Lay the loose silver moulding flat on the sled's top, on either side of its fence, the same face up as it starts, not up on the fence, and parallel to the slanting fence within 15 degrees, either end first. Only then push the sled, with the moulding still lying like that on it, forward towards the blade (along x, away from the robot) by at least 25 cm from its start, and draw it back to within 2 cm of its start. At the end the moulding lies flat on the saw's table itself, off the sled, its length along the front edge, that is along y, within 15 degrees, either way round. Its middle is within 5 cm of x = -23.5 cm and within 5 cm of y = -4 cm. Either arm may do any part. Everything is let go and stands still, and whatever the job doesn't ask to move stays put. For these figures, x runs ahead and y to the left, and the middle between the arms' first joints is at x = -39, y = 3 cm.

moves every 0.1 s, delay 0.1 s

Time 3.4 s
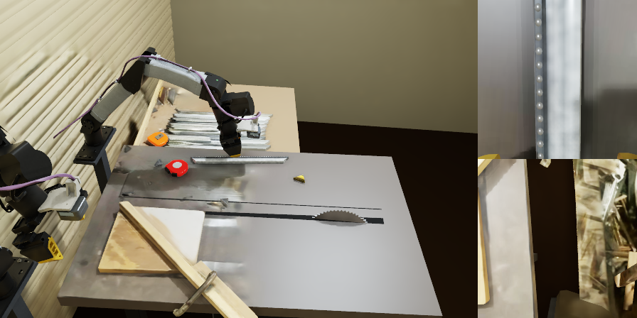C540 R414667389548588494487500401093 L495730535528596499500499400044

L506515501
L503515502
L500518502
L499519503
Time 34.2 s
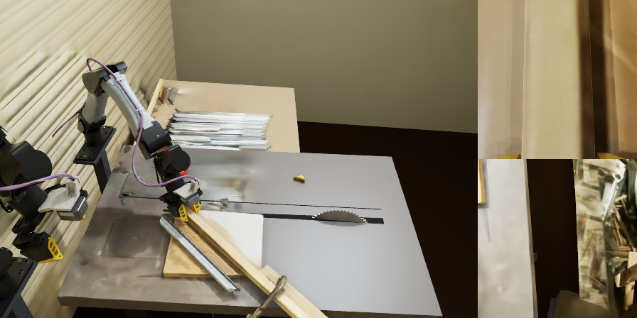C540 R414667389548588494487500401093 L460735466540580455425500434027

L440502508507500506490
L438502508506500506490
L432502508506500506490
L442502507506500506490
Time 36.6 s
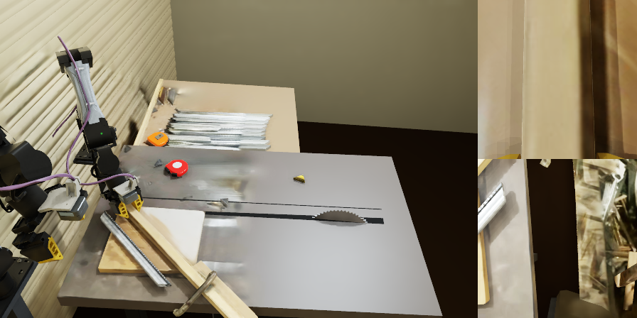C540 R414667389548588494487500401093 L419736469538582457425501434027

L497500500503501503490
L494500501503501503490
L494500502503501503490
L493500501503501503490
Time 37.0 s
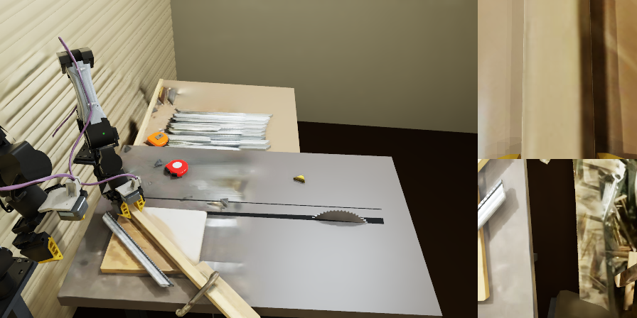C540 R414667389548588494487500401093 L420736469538582457425500434027

L493500501503501503490
L494500502503500503490
L495500502503500503490
L495500502503500502490
L495501502
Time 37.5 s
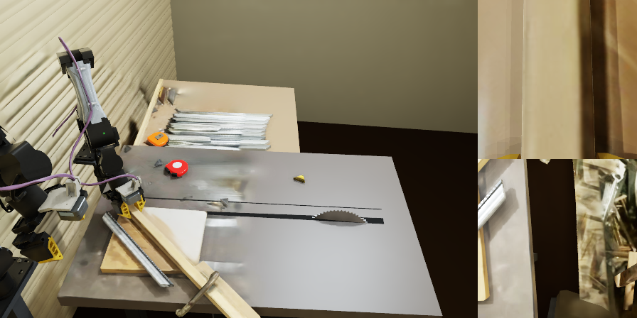C540 R414667389548588494487500401093 L420736469537583459425500434027

L496500502
L496500502
L496500502
L497500502
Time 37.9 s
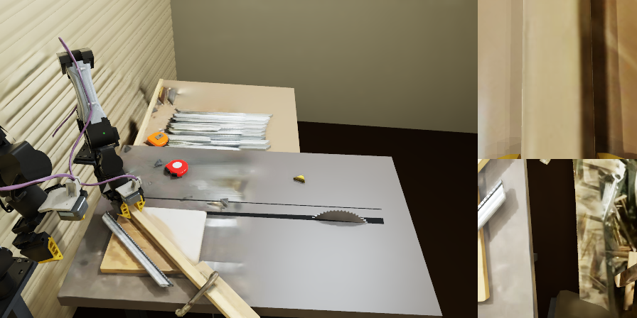C540 R414667389548588494487500401093 L420736469536584459425500434027

L497500502
L498500502
L498501502
L498500502
L498500502
L498501502
L498500502
L499500502
L499500502
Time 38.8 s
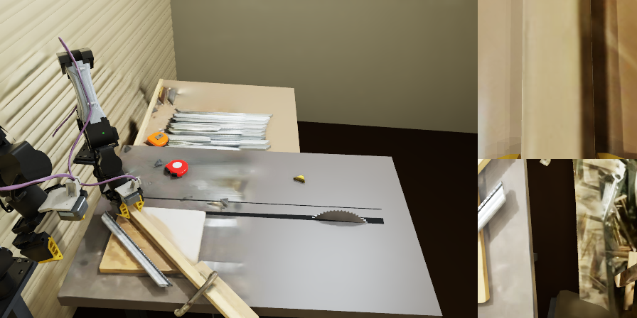C540 R414667389548588494487500401093 L420736469536584460425500434027

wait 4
L501501502500500500524
L501501502500500500524
L501500502500500500520
L508501505501498498500
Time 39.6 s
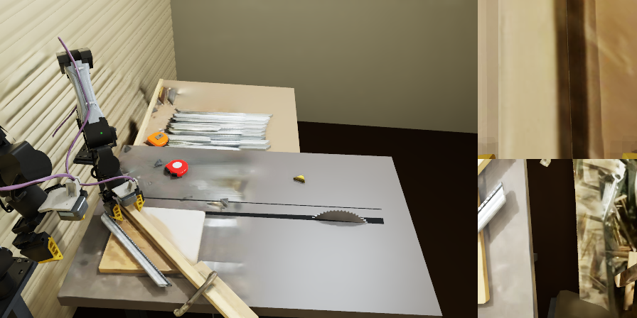C540 R414667389548588494487500401093 L417735468533585458423498436049

L510501506501497498500
L509501505501497498500
L509494503501497498500
L510487500
L512479496502498500500
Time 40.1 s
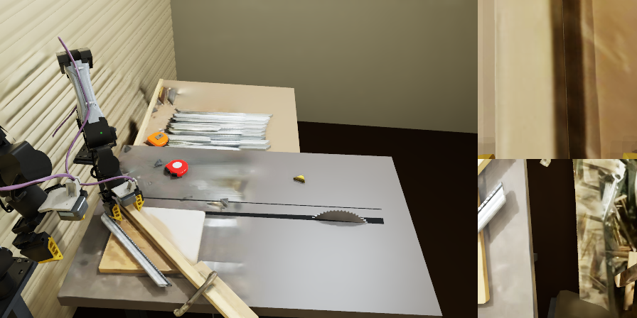C540 R414667389548588494487500401093 L417736469533585459423498436050

L515470490
L520466480502499501500
L521471477505499503500
L516485470508499506500
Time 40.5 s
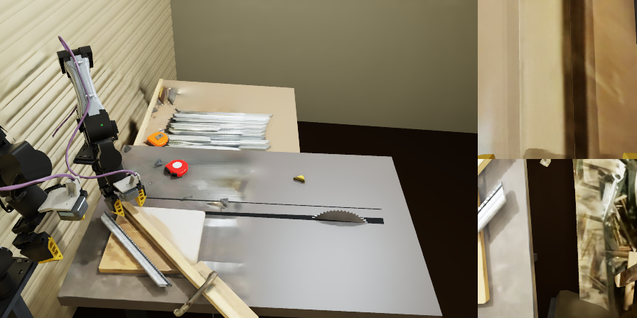C540 R414667389548588494487500401093 L421726465534585459424499435050

L509506467513500509500
L500521475515500511500
L495524477514500511494
L491521480512499510494
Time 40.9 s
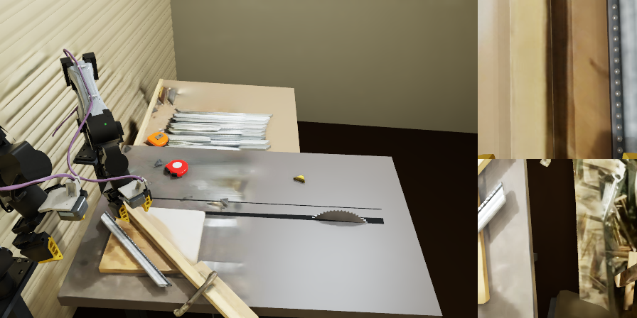C540 R414667389548588494487500401093 L427721453531588464424500435049

L490518477509499508500
L490518480508498508500
L492519485508498507500
L494519489507498507500
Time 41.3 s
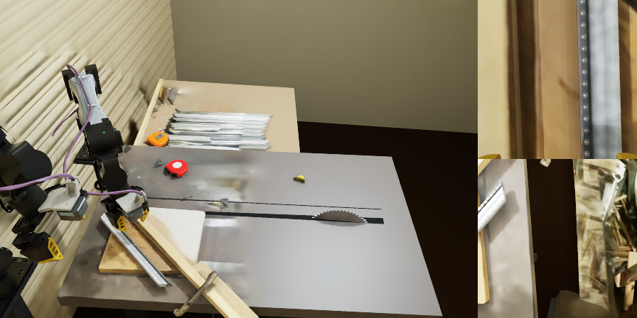C540 R414667389548588494487500401093 L426722445526591469424500436044

L494519491507498506500
L493518492506498505500
L493518491506498505500
L493518491506498505500
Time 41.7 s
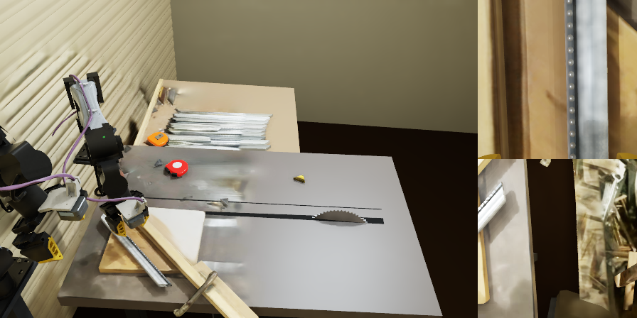C540 R414667389548588494487500401093 L426722442524593472424500435044

L494518490505498505500
L494519494505498505500
L493519497505498504500
L494518499504498504500
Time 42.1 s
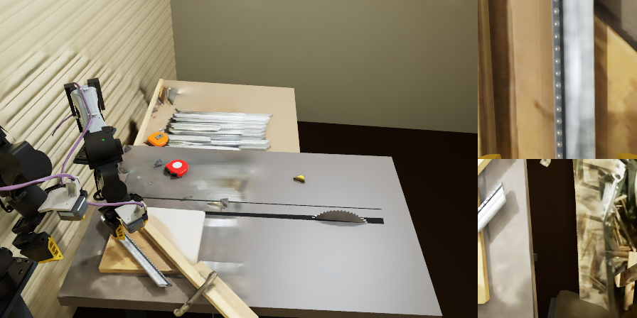C540 R414667389548588494487500401093 L426722440522594474424500435044

L494518498503499503500
L495517497503499503500
L496517497503499503500
L496515497503499502500
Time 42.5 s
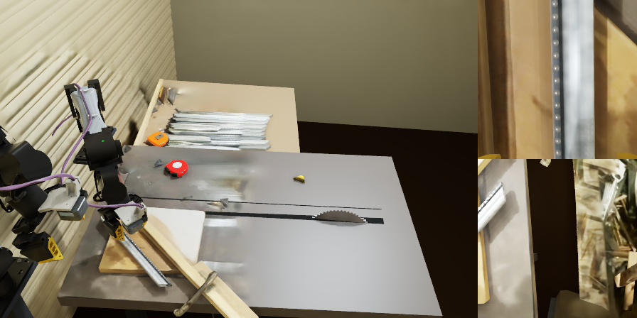C540 R414667389548588494487500401093 L425724440521595475424500435044

L497510499
L499502500
L501498499
L502497499
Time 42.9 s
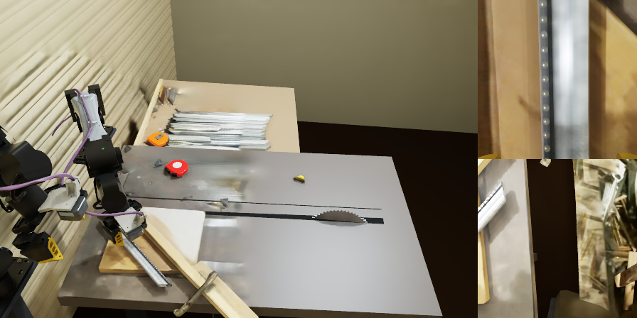C540 R414667389548588494487500401093 L424727439520595478425500434044

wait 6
L501507500
L501513499
L501518499
L501522499
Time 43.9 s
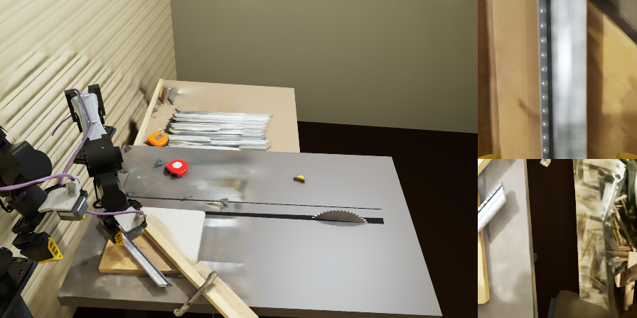C540 R414667389548588494487500401093 L424727439520595477425500434044

L501523499
L501519498
L501516497
L501515496
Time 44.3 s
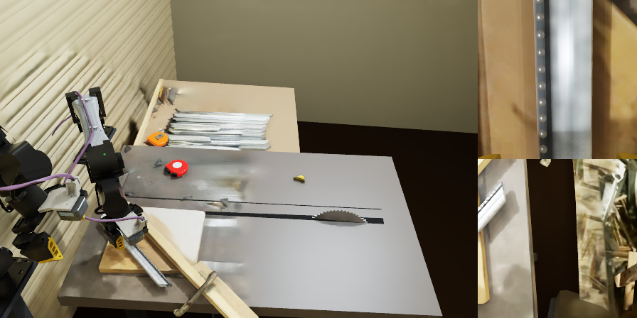C540 R414667389548588494487500401093 L424731439519596478425500434044

L501516497
L501518498
L500516498
L500513499
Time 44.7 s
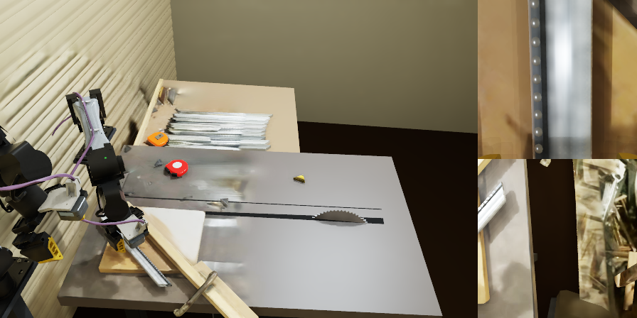C540 R414667389548588494487500401093 L425734438520596478425500434044

L500510499
L500508499
L500507499
L500507499
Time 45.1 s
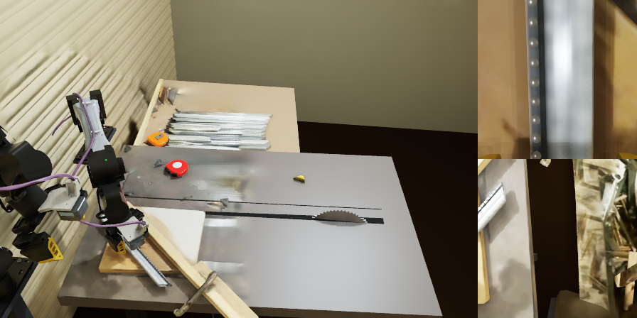C540 R414667389548588494487500401093 L425735438520595478425500434044

L500507500
L500504500
L500502499
hold
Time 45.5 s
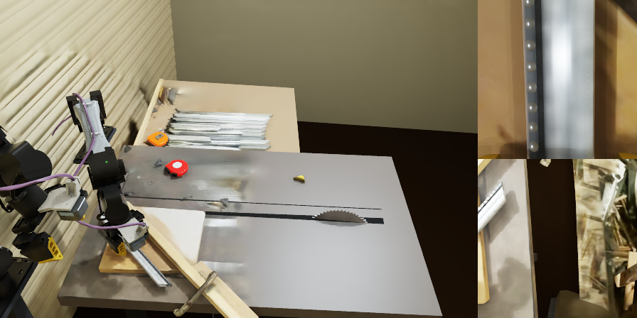C540 R414667389548588494487500401093 L425736438520595477425500434044

L499502501
L499502501
L499502501
L499502501
L499502501
L499502501
L499502501
L499502501
L499502501500500501460
L499502501500500501460
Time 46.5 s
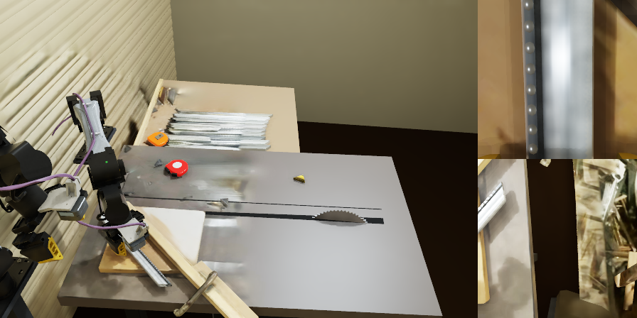C540 R414667389548588494487500401093 L425736438520595477425500434033

L499502503501500501479
L498502502501500501480
L498502502501500502479
L498502502501500502479
L497487502
L498471502
L495454503500502501490
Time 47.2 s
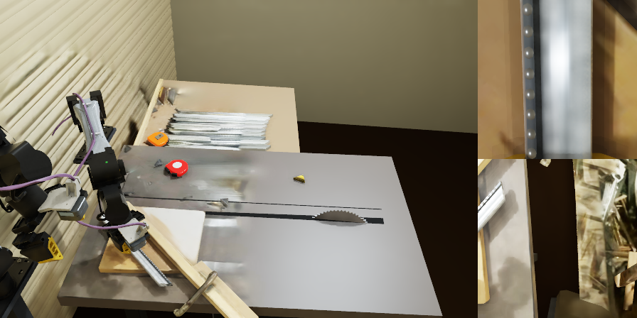C540 R414667389548588494487500401093 L425736438521595477425500434022

L494439504499505500490
L484448513499513500490
L475457521498520500490
L467467527497526499490
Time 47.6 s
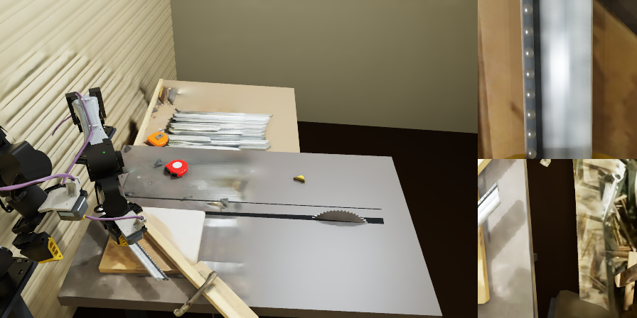C540 R414667389548588494487500401093 L423730441517597480422501437022

L468469520493529498490
L471470510489531496490
L473473506487532496490
L474475507487532496490
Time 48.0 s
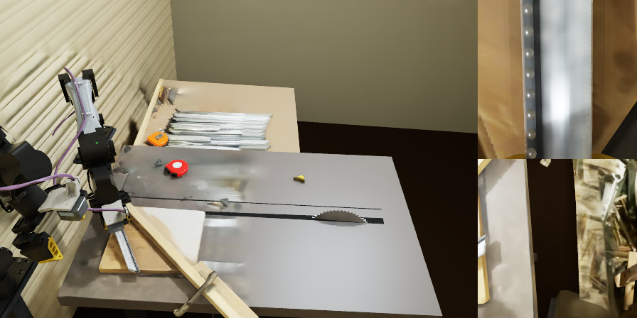C540 R414667389548588494487500401093 L411731454508598483409500459022

L476475505487530497490
L483474498488524497490
L485475496489521497490
L486476496490519497490
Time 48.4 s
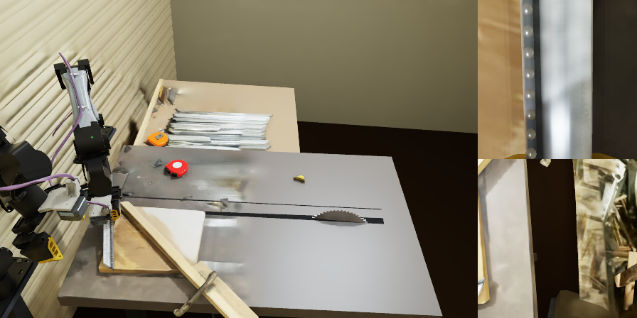C540 R414667389548588494487500401093 L403733460502598479402498482022

L486476499490517497490
L487476499491516498490
L490476497491513498490
L492476495492512498490
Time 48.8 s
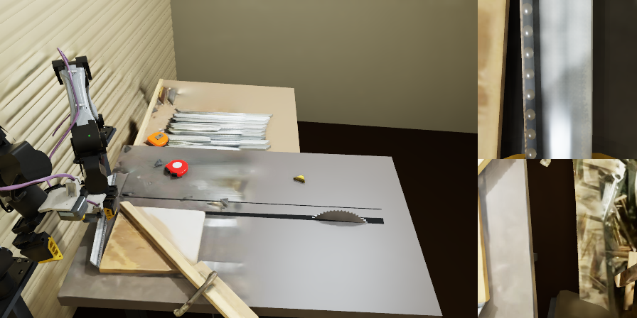C540 R414667389548588494487500401093 L399734463499597477400498495022

L494475494491510498490
L494473493491510498490
L494473494490510498490
L494473494491509498490
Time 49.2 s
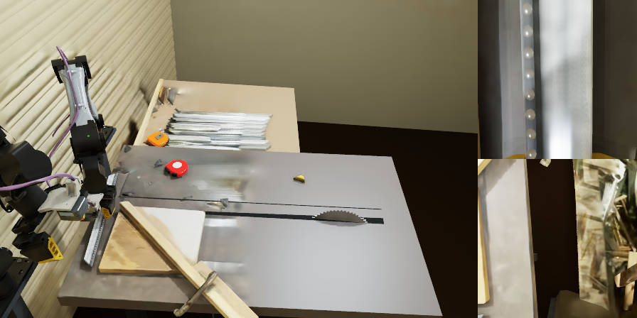C540 R414667389548588494487500401093 L397735465497597478400497502022

L495474492491507498490
L498473490491506498490
L499473489491505498490
L500473490491504498490
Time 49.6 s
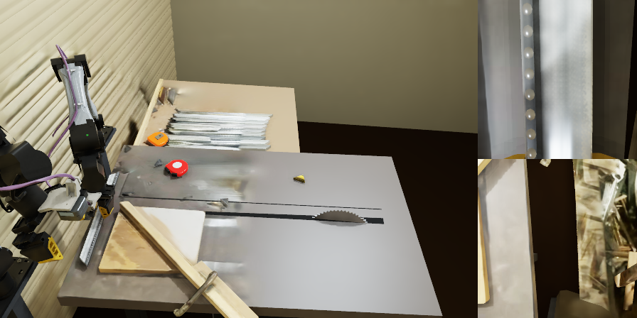C540 R414667389548588494487500401093 L396735465496597478400497506022

L500473490491503498490
L500473490491503498490
L500476490492503499490
L500485493495502499490
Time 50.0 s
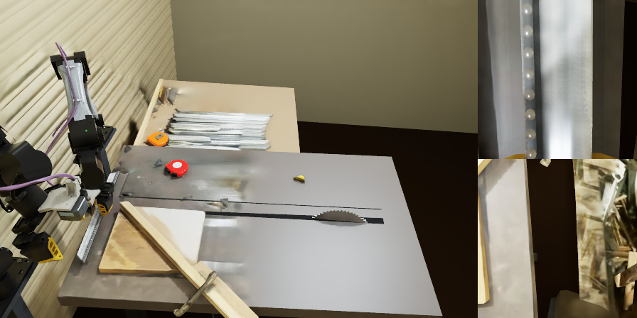C540 R414667389548588494487500401093 L396731464496596473400499508022

L500493495
L501497496
L501497496
L502497496
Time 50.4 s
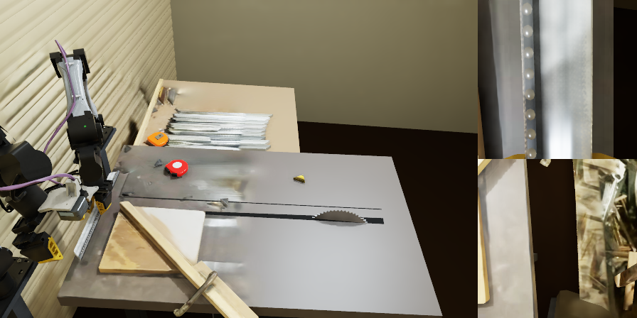C540 R414667389548588494487500401093 L395729464496596471400499510022

L502497496
L501498497
L501499498
hold
hold
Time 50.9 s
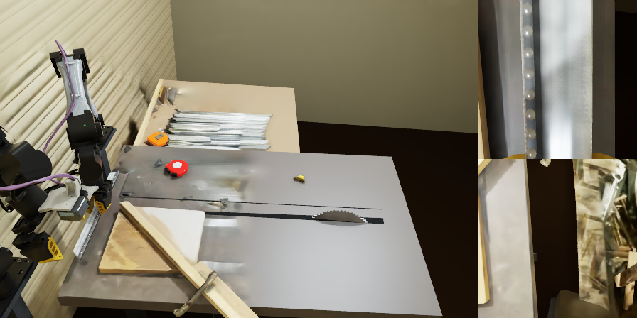C540 R414667389548588494487500401093 L396728463497595470400500510022

hold
L500502501
L500502501
L499510501
L499517501
L499524501
L498530504
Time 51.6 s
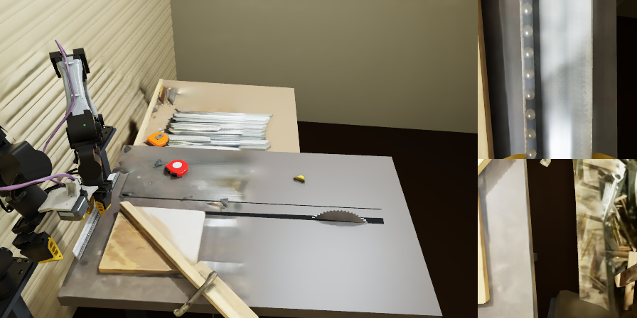C540 R414667389548588494487500401093 L396727461497595468400501510022

L497535508504500502490
L496533508504500502490
L496530508504500502490
L496528508504500502490
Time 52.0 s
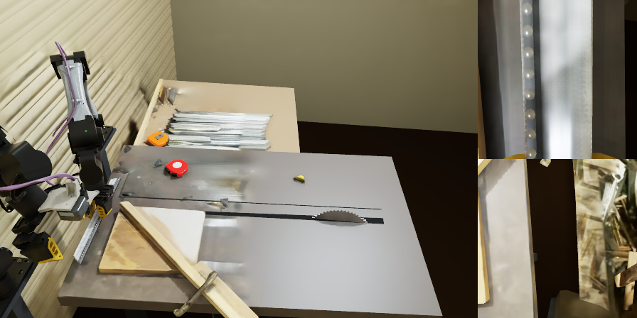C540 R414667389548588494487500401093 L396732461498594467401501510022

L496528508504500502490
L496529509505500502490
L495530510505500502490
L495527509505500502490
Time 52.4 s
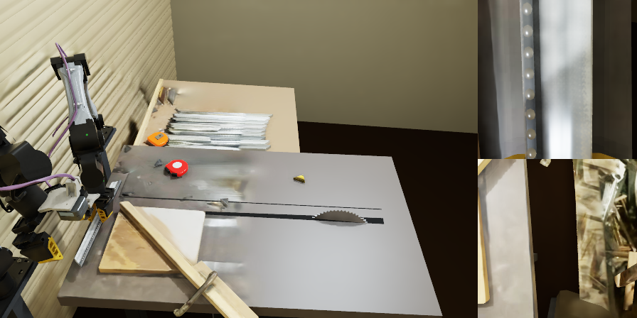C540 R414667389548588494487500401093 L396734460498594466401501510022

L495524510505500502490
L496521510505499502490
L496520511505499502490
L496520511505499502490
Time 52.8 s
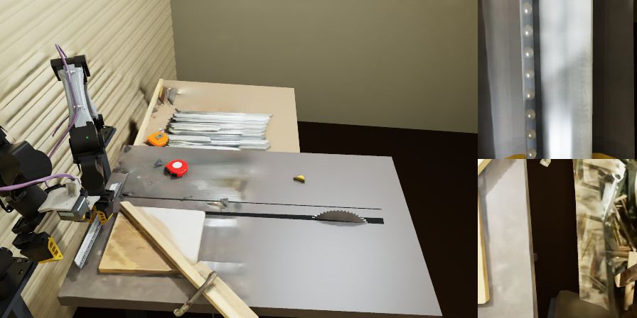C540 R414667389548588494487500401093 L396736460498594466401501510022

L496520511505499502490
L496517510505499502490
L498510506503499501490
L499503502
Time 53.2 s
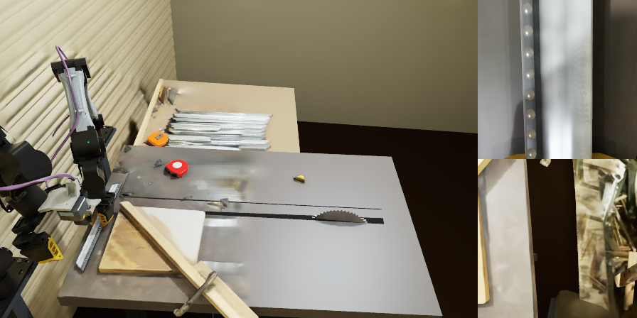C540 R414667389548588494487500401093 L395740462497595470401500510022

L499503502
L499503502
L499503502
L500503502
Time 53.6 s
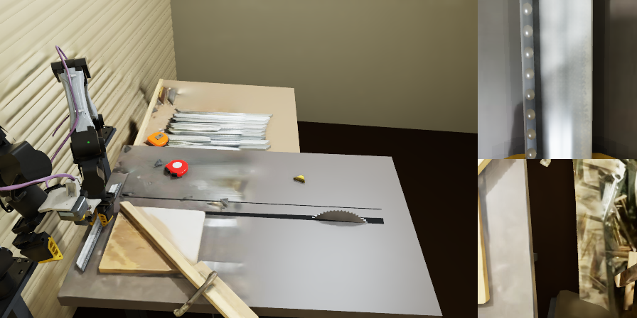C540 R414667389548588494487500401093 L395740462497595470400500510022

L499503502
L500503502
L499503502
L500503502
L499503502
L500503502501500500517
L500503502501500500517
L499503502501500500515
L499503504
L499503504
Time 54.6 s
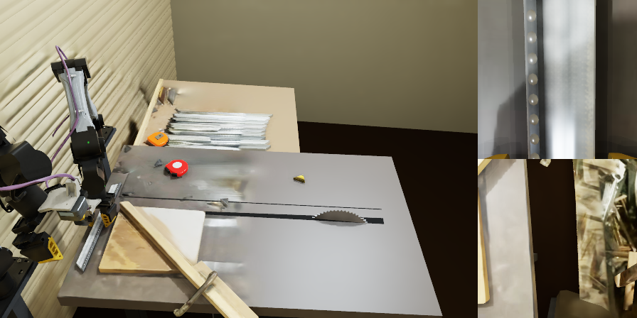C540 R414667389548588494487500401093 L395740462497595468400500509037

L499503504
L499495504
L499487504
L499471504
L499455503
L500437501
L503421496497500499500
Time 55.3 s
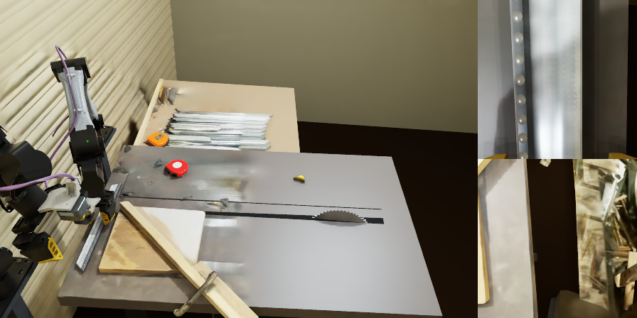C540 R414667389548588494487500401093 L394738464495596474400498510038

L503419496495500498500
L502426500496500499500
L500448505
L500464506
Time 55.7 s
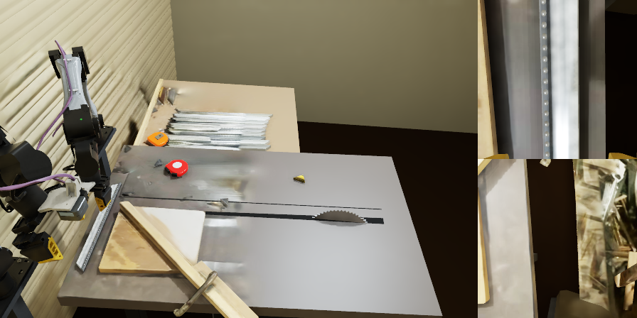C540 R414667389548588494487500401093 L395721461496596471400499510038

L500472506
L501472502496500499500
L502471499495500498500
L503471497494500498500
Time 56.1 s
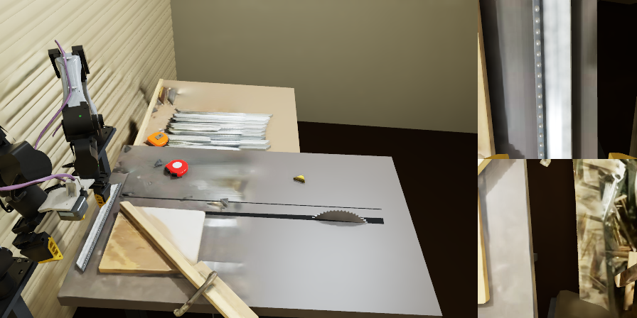C540 R414667389548588494487500401093 L394720463495597475401497510038

L503473496494500498500
L503481497495500498500
L502493499
hold
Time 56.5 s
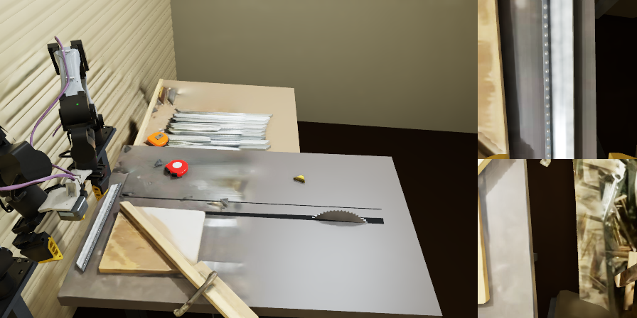C540 R414667389548588494487500401093 L395713462497595469400500510038

L500503500
L500503500
L501503500
L501503500
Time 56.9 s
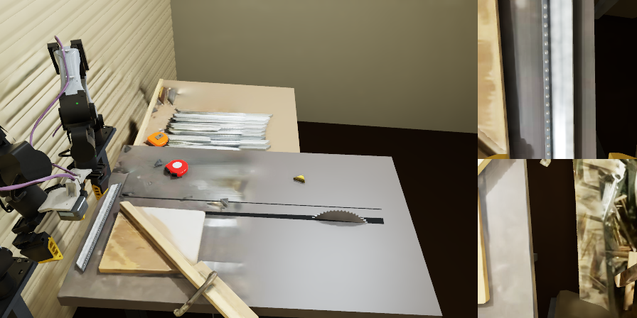C540 R414667389548588494487500401093 L395713462497595469400500510038

L500503500
L500503500
L500503500
L500503501
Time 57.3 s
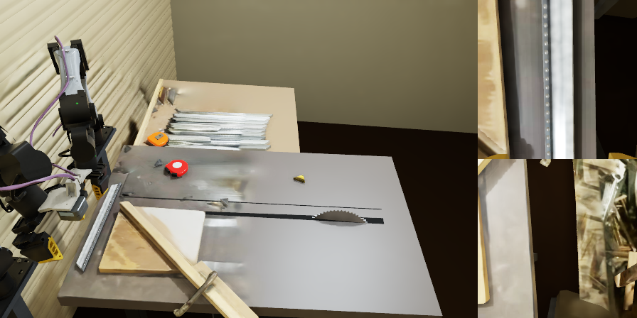C540 R414667389548588494487500401093 L395713462497595469400500510038

L500503501
L500503501
L500503501
L500503501
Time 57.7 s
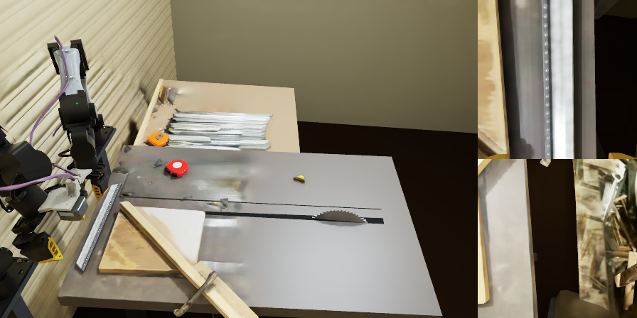C540 R414667389548588494487500401093 L395713462497595469400500510038

L500503501
L500503501
L500503501
L500502501
L500503501
L500502501
L500502501
done
